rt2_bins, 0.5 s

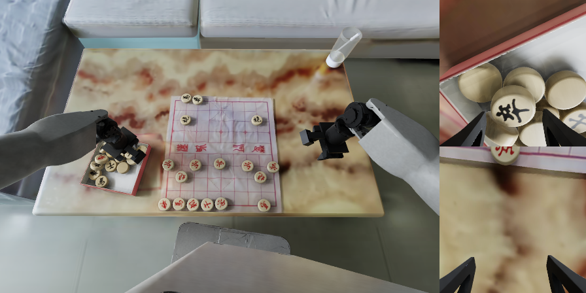R 468 -225 139, -7 13 -99, 97 23 -4, 67. L 391 446 53, -2 1 -100, -89 45 2, 53. Base. Head 8 68. Camera 154 66 822, 37 5 -93, 15 -99 0

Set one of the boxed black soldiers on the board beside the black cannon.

0 128 128 128 128 128 128 62 128 128 115 128 128 128 106 128 128 128 128 128
